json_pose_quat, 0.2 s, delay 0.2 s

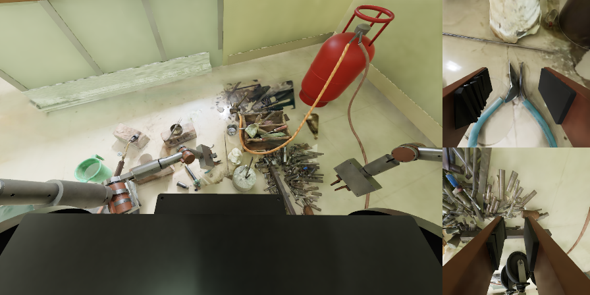R 330 -574 217, -16 19 -97, -95 -31 9, 20. L 537 33 53, 16 -59 -79, -96 -27 0, 51. Base. Camera 154 -1 930, 48 0 -88, 1 -100 1
{"right": {"position": [0.330, -0.574, 0.217], "rotation": [0.032, -0.799, 0.588, 0.121], "gripper": 0.020}, "left": {"position": [0.537, 0.033, 0.053], "rotation": [0.196, 0.753, -0.573, 0.256], "gripper": 0.051}, "base": [0.000, 0.000, 0.000]}

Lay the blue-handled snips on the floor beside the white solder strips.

{"right": {"position": [0.330, -0.574, 0.216], "rotation": [0.032, -0.799, 0.589, 0.121], "gripper": 0.019}, "left": {"position": [0.535, 0.039, 0.077], "rotation": [0.196, 0.753, -0.574, 0.255], "gripper": 0.050}}
